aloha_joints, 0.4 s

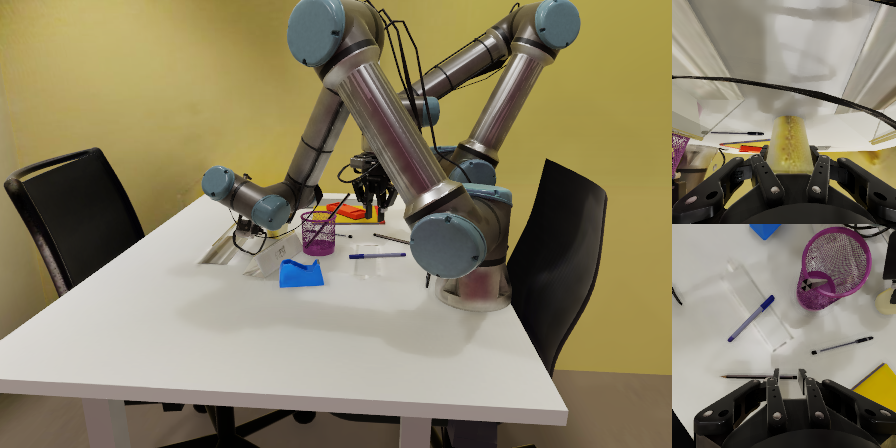R joints 105 -116 148 -122 -90 139, 202 -68 68, 0 0 -100, 83 -56 0, 34. L joints 63 -54 116 -170 -148 -290, 467 -80 52, -24 -83 -50, 96 -28 0, 67. Camera 196 1219 443, 8 -95 -30, -100 -8 0
[1.108, -0.936, 2.026, -2.964, -2.588, -5.061, 0.77, 1.826, -2.027, 2.585, -2.127, -1.569, 2.426, 0.39]

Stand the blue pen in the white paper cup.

[1.108, -0.936, 2.026, -2.964, -2.588, -5.061, 0.31, 2.292, -1.791, 2.440, -2.221, -1.569, 3.430, 0.39]
